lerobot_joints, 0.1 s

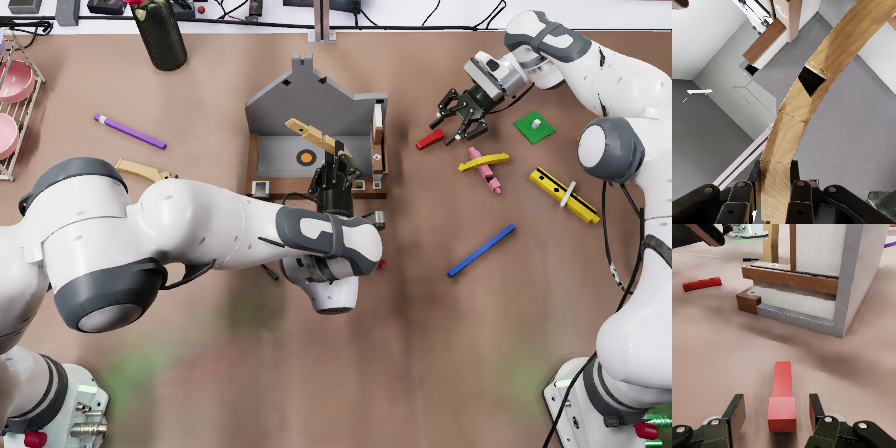R joints -4 69 11 -59 39 93 -131, 628 -286 24, -44 74 -51, 87 50 -1, 56. L joints -71 39 1 -109 109 102 -16, 470 -17 183, 100 -1 0, 1 71 -71, 25. Camera -188 0 1147, 45 -2 -89, -1 -100 1
{"right_j1.pos": -3.8, "right_j2.pos": 69.0, "right_j3.pos": 11.3, "right_j4.pos": -59.1, "right_j5.pos": 39.3, "right_j6.pos": 93.1, "right_j7.pos": -131.3, "right_grip.pos": 64, "left_j1.pos": -70.6, "left_j2.pos": 38.9, "left_j3.pos": 1.3, "left_j4.pos": -109.0, "left_j5.pos": 109.2, "left_j6.pos": 101.8, "left_j7.pos": -15.7, "left_grip.pos": 28}

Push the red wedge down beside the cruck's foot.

{"right_j1.pos": -3.9, "right_j2.pos": 70.8, "right_j3.pos": 11.7, "right_j4.pos": -57.1, "right_j5.pos": 39.6, "right_j6.pos": 92.7, "right_j7.pos": -132.0, "right_grip.pos": 64, "left_j1.pos": -70.6, "left_j2.pos": 38.9, "left_j3.pos": 1.3, "left_j4.pos": -109.0, "left_j5.pos": 109.2, "left_j6.pos": 101.8, "left_j7.pos": -15.7, "left_grip.pos": 0}
